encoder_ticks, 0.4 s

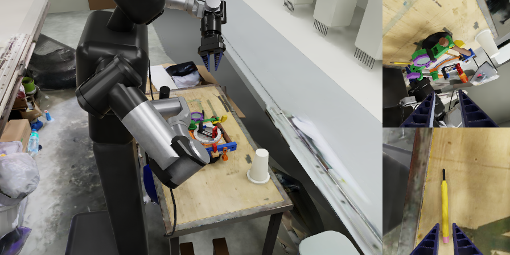R joints -46 -41 78 -136 -43 77 -98, 118 -4 26, -11 37 -92, 95 31 1, 18. L joints -54 88 -53 -82 144 79 33, 348 252 239, -5 -72 -69, 86 -38 34, 30. Camera 113 -981 905, 9 78 -62, 99 -12 0
1520,1584,2931,502,1557,2922,938,18,1432,3053,1443,1112,3689,2947,2426,30

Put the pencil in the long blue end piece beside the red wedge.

1531,1600,2947,530,1576,2911,933,17,1432,3053,1443,1112,3689,2947,2426,32
